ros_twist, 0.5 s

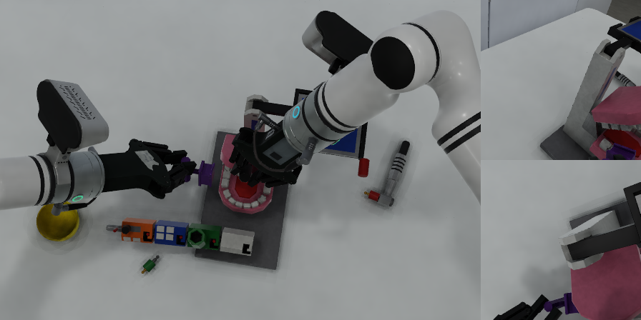R 379 14 157, -6 44 -89, -43 -82 -37, 15. L 405 99 110, 33 -70 -63, -76 -60 27, 11. Camera 91 13 1029, 33 1 -94, 3 -100 0

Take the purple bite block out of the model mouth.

right_twist: {linear: {x: -0.046, y: 0.005, z: -0.050}, angular: {x: -0.06, y: -0.61, z: 0.01}}
right_gripper: {position: 0.000}
left_twist: {linear: {x: 0.055, y: 0.016, z: 0.060}, angular: {x: -0.19, y: 0.43, z: 0.49}}
left_gripper: {position: 0.000}
